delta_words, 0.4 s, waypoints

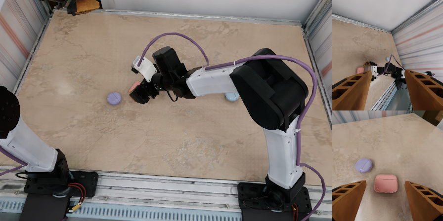R -81 666 472, -70 62 36, 46 0 89, 78. L -151 358 502, 80 49 34, 59 -73 -33, 60. Camera 716, 2 87 48, 100 -2 0

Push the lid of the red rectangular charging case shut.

R left 2 up 31 away 2 tipaway 1 cw 1 tipleft 2 open 1 L right 0 tipaway 0 open 1
